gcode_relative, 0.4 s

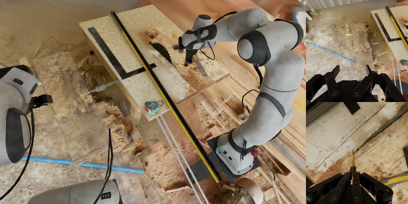R 587 -401 77, -4 3 -100, 89 -45 -4, 6. L 344 449 397, 47 1 -88, -1 -100 -1, 88. Camera -75 253 992, 43 -30 -85, -39 -91 12

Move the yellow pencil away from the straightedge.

T1 G91 G1 X0.3 Y-0.2 Z0.3 A0.1 B0.3 C0.4 S0.1
T2 G91 G1 X0.0 Y0.0 Z0.0 A0.0 B0.0 C0.0 S88.4
